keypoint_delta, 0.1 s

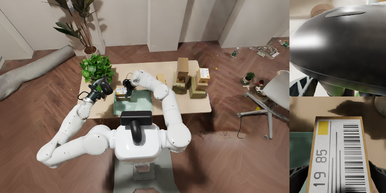R -188 1166 709, -57 82 -4, -6 1 100, 80. L -309 921 642, 53 -11 84, 49 84 -20, 49. Camera 1256, -1 87 49, 100 2 0

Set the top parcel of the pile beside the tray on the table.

R506493500500499496499499505 L500500500478463509522537491
